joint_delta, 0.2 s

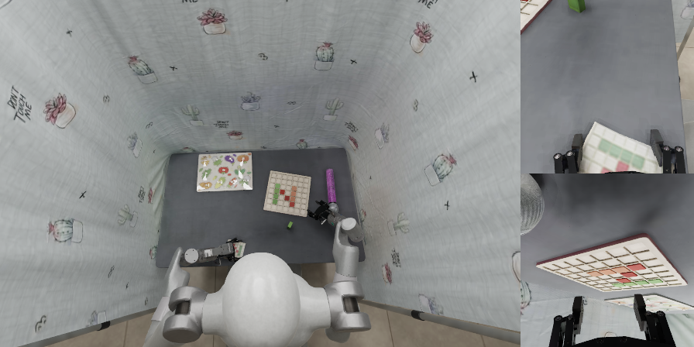R joints -14 9 18 -117 143 -33 -74, 380 -250 92, 55 38 -75, -66 74 -12, 52. L joints 30 32 5 -105 6 -5 -60, 211 109 14, 15 -81 -57, -98 -18 -1, 71. Camera 80 5 1294, 37 -1 -93, -4 -100 -1

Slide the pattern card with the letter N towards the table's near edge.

R500500500500500500500499 L542524464505480464497500
